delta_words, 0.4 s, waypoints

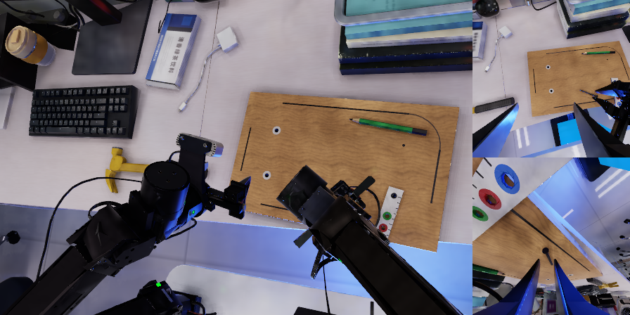R -172 783 113, -21 94 28, -80 0 -60, 22. L -330 657 158, 22 81 54, 93 0 -37, 88. Camera 830, -41 88 25, 91 42 0

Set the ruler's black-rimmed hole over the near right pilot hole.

R down 13 tipaway 0 close 1 L right 0
